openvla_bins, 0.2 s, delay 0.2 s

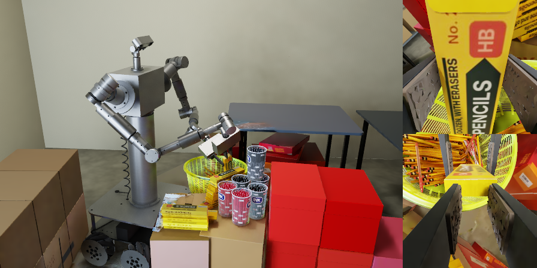R 141 107 1870, 13 62 77, 80 -53 29, 22. L 138 147 1936, 59 65 -48, -80 51 -30, 49. Camera 1414, 0 -94 -34

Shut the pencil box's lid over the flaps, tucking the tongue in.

125 128 112 146 181 145 255 144 135 142 102 92 131 22
